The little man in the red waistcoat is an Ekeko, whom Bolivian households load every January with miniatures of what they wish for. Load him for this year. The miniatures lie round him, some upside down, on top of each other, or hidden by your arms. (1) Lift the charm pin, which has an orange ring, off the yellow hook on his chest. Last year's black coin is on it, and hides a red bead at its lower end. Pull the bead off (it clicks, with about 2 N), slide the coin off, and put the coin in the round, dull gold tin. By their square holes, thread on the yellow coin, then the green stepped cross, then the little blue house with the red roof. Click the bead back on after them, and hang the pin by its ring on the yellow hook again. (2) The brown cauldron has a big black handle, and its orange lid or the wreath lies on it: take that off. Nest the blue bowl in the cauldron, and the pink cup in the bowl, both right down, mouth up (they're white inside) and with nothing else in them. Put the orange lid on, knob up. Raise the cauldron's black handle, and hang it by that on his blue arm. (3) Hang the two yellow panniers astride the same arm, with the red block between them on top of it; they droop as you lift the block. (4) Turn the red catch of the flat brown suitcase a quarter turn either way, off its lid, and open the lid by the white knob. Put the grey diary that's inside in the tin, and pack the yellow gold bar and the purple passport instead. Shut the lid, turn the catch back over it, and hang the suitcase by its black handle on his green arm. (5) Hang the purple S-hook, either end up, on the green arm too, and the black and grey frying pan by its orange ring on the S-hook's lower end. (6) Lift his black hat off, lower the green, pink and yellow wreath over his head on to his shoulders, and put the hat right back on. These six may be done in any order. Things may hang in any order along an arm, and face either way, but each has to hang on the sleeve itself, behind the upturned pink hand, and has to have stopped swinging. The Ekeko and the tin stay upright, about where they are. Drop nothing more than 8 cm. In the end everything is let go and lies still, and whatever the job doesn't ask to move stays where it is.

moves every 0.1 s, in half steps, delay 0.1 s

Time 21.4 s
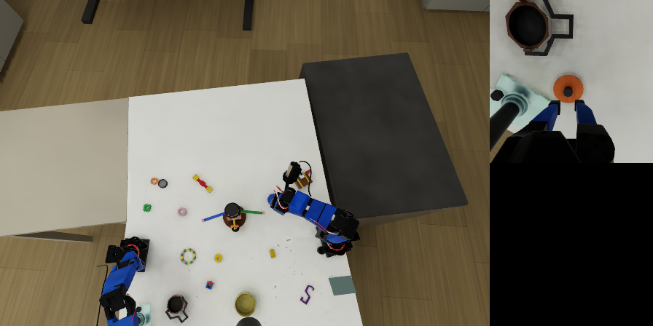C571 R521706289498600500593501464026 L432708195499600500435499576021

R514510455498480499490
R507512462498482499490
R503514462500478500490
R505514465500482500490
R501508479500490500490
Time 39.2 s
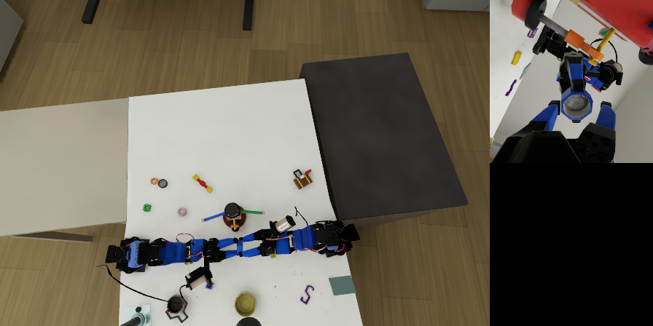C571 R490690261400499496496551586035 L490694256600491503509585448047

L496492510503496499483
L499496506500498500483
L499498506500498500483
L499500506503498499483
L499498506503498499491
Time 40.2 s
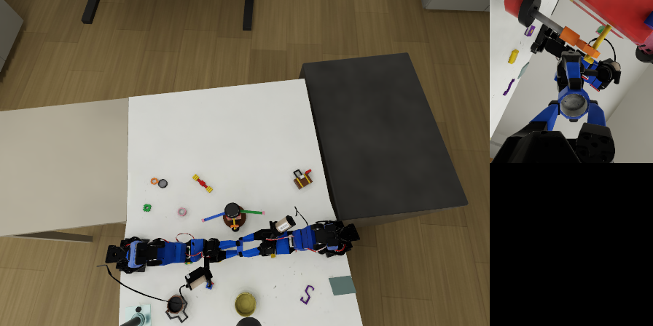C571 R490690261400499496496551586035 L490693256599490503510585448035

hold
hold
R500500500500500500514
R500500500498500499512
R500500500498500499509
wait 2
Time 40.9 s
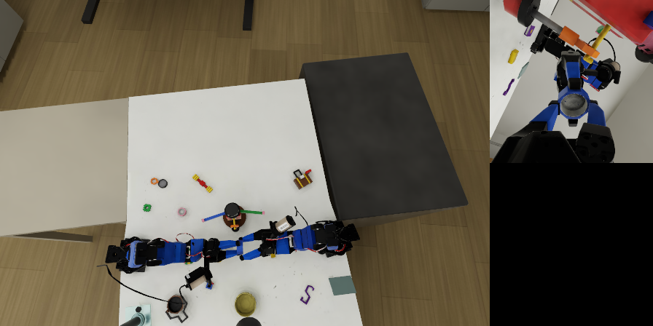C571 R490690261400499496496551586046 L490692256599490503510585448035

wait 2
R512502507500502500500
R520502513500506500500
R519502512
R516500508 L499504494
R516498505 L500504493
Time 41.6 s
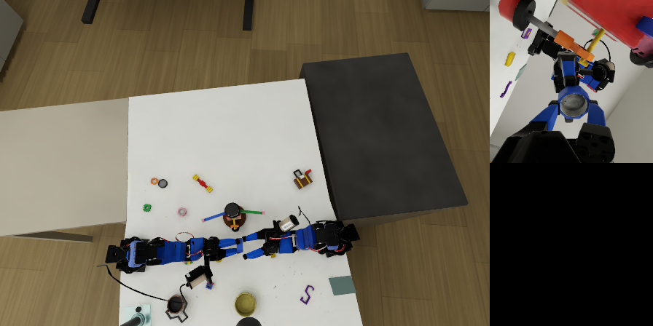C571 R492691262400499497497551586046 L490692258599489504511585448035

R515500502 L500502496
R515500502 L500500496
R515500502 L499502494
R514498504
R510500504
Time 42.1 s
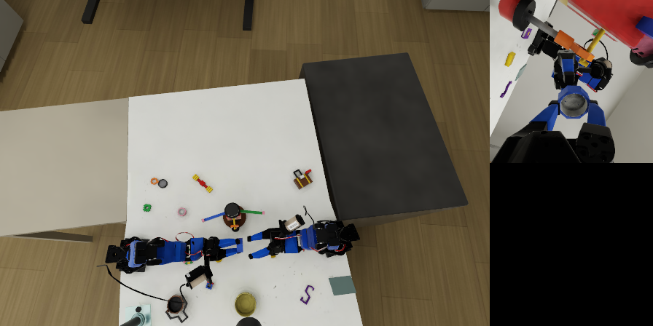C571 R496691262400499497497551586046 L490692258599489504511585448035

R505498503
hold
hold
hold
hold
hold
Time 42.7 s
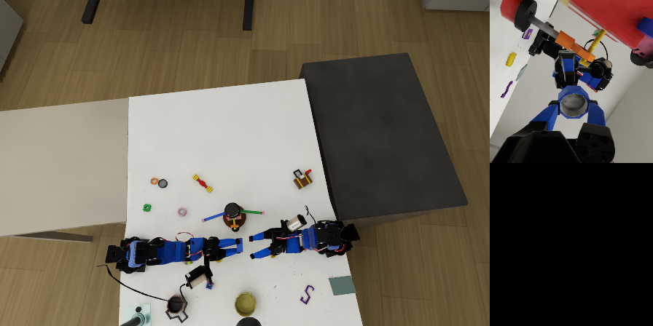C571 R497691262400499497497551586046 L490692258599490504511585448035

L490502478506508513490
L481504455511516528490
L476498447511520528490
L475500454511518528490
L474500455513520529490
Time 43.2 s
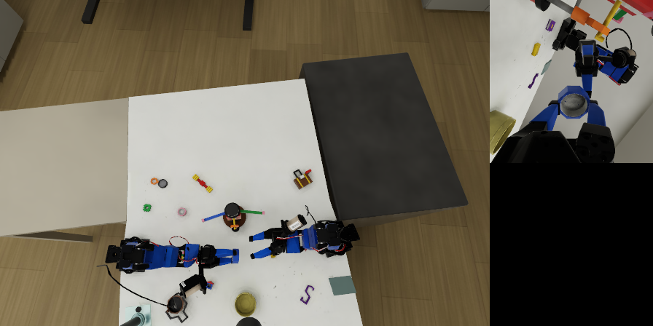C571 R497690262400499497497551586046 L485695248599513492485588455035

L473498457515520526490
L471496456516522524490
L473492457516522524490
L470492460516522524490
L471490463515522521490
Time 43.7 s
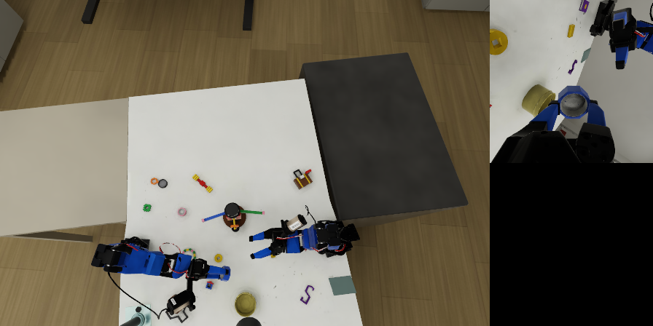C571 R497690262400499497497551586046 L478696238589540479456585472035

L470492465515522521490
L469492467516524519490
L470490469516524517490
L470492472516522519490
L470492472516524519490
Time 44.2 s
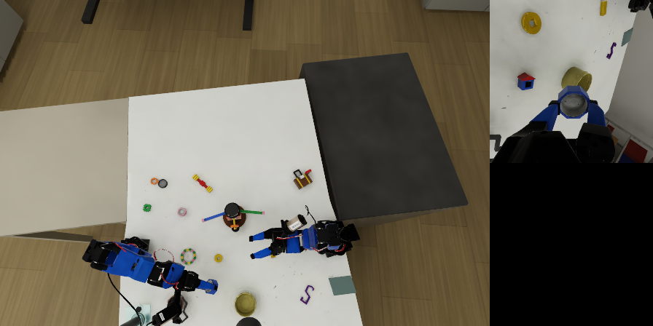C571 R497690262400499497497551586046 L467698230570565471432573498035

L470492472516524517490
L470494477516524517490
L469498481517524518490
L467498482518524521490
L467498482518524521490
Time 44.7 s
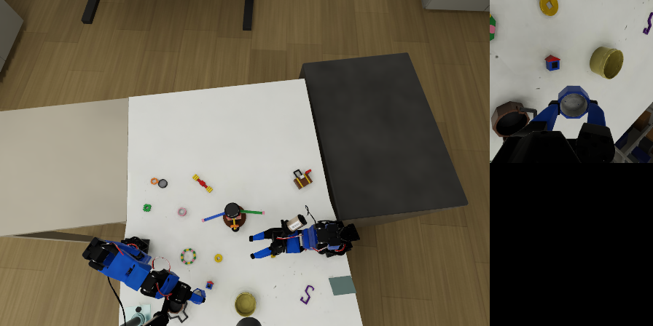C571 R497690262400499497497551586046 L458699225548582471421556525035

L468500483519526519490
L467504484519526519490
L469508485517526518490
L471510487519526519490
L470514488519526519490
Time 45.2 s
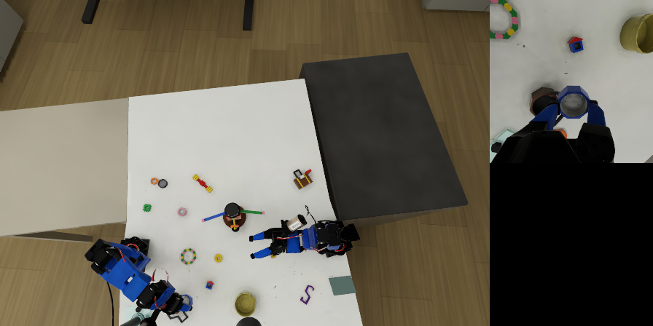C571 R497690262400499497497551586046 L448701221522596480422529555035

L471516487517524518490
L471518489517524518490
L479514489515522514490
L484510492513516510490
L490508494507510507490
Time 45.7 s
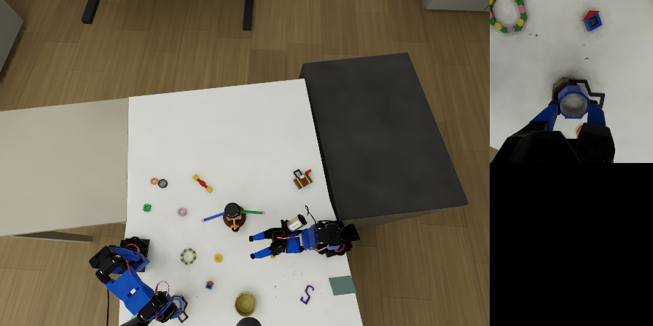C571 R497690262400499497497551586046 L441706219504600493431508572035

L494508494505508503490
L496510495503506502490
L496508495502506501490
L496508495503506502490
L496510495503506502490
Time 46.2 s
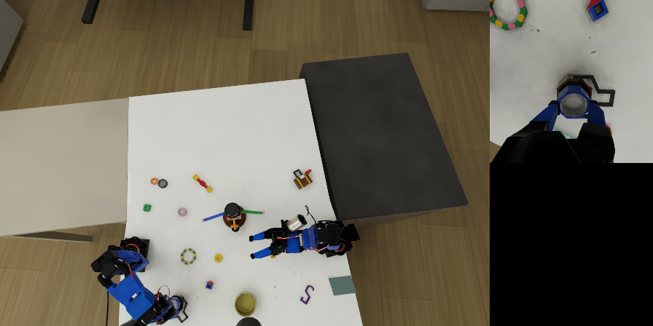C571 R497690262400499497497551586046 L439709219499600499435500576035

L498506496
L500500496
L502498497
L503498495
L503498495
L502498497
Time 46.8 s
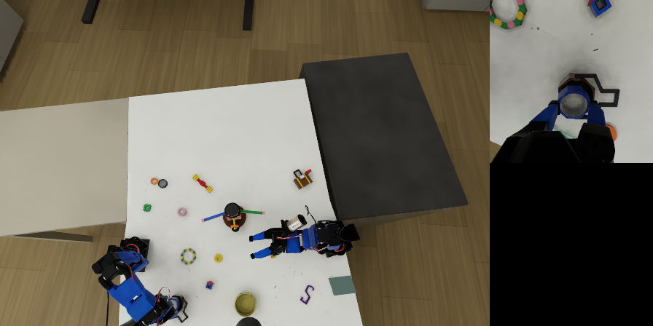C571 R497690262400499497497551586046 L439710219498600500436499577035

hold
hold
L504502500498498499490
L508504505498496499490
L507502504
L504500505
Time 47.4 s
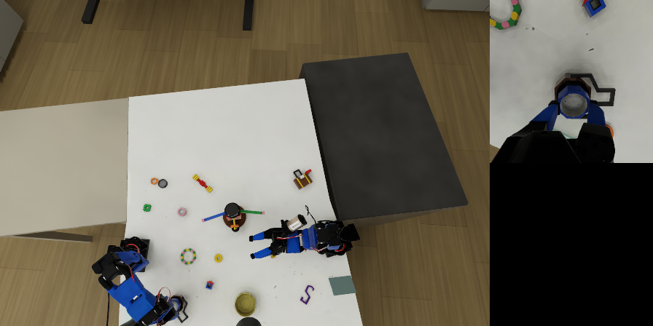C571 R497690262400499497497551586046 L439710218500600498437502577035

L503500502
L502500504
L504500505
L504500505
hold
hold
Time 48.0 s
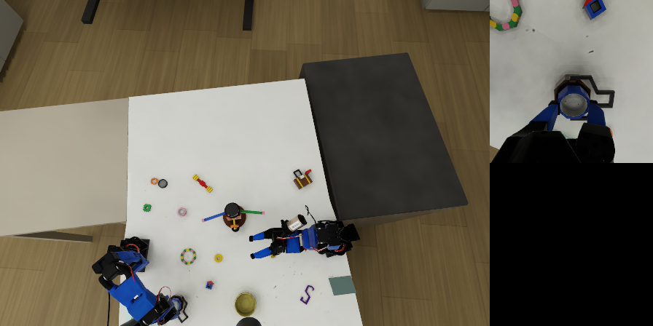C571 R497690262400499497497551586046 L440710219500600498436502577035

hold
L499502502502498501490
L497502501502496501490
L499508502
L499514502
L500512500
L500512500
L500514500
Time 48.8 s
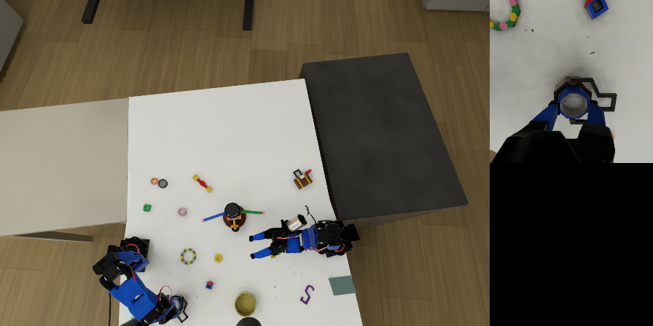C571 R497690262400499497497551586046 L440712219500600498436502576035

L499514502
L499508502
L497504501
hold
hold
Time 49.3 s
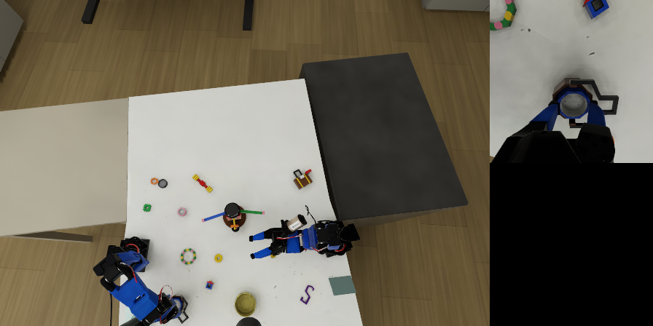C571 R497690262400499497497551586046 L440713218500600497436502576035

hold
hold
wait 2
L499502502502500501514
L499502502502500501507
hold
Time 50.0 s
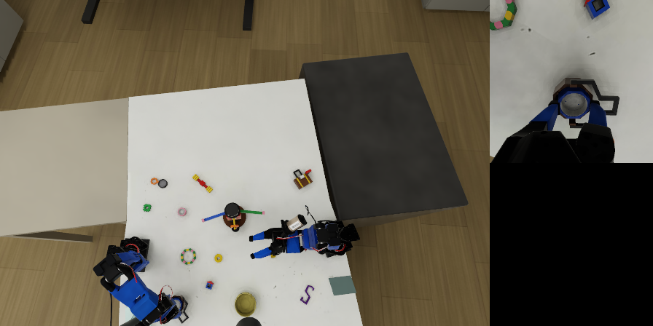C571 R497690262400499497497551586046 L440713219500600497435502576043

hold
hold
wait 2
L500484500498500499500
L501468498497500498500
L517458511496490495500
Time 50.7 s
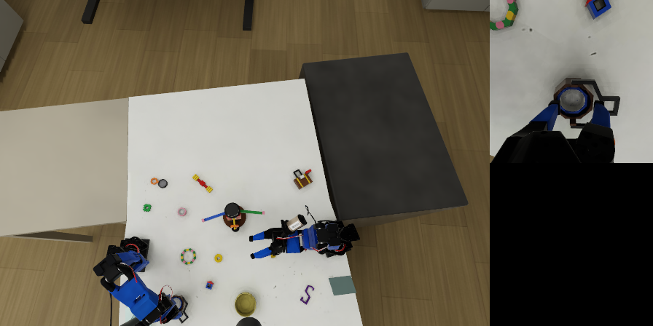C571 R497690262400499497497551586046 L439713219499600499435500576042

L533456523494480494500
L543470536494470494500
L545486542496466495500
L541492547498464496500
L537492551496464495500
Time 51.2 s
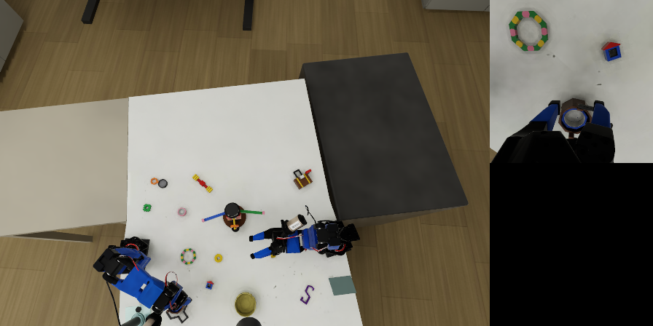C571 R497690262400499497497551586046 L446709228499600499418500558042

L533492553497464493500
L529494556499466494500
L526492556499466494500
L522492559499464494500
L516494562499464494500
